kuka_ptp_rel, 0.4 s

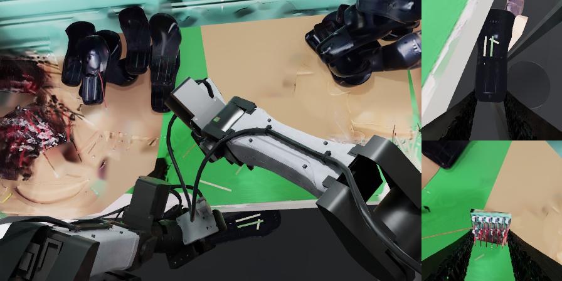R joints 49 112 76 -35 17 11, 320 60 53, 43 3 -90, 52 -83 22, 54. L joints -15 81 3 7 30 46, 132 103 -47, 14 -56 -82, -93 -36 10, 43. Camera -5 4 850, 35 10 -93, 4 -100 -9

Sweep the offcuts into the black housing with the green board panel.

R: PTP_REL {A1 1.09, A2 -2.02, A3 -4.72, A4 3.23, A5 1.19, A6 1.09}
R: GRIP(13.8)
L: PTP_REL {A1 1.80, A2 0.29, A3 0.08, A4 -0.61, A5 0.82, A6 1.95}
L: GRIP(0.0)
